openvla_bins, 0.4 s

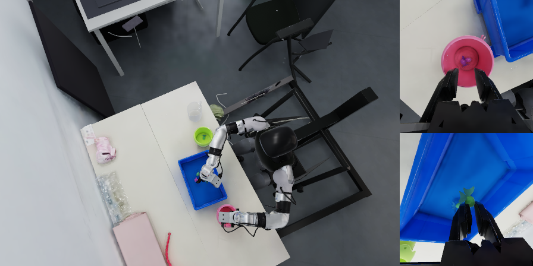R 20 257 1309, -10 44 89, -52 74 -43, 15. L 156 440 1234, -26 28 92, 6 -95 31, 29. Camera 1427, 0 -30 -95

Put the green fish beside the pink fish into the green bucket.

128 128 128 128 128 128 22 128 128 128 128 128 128 91
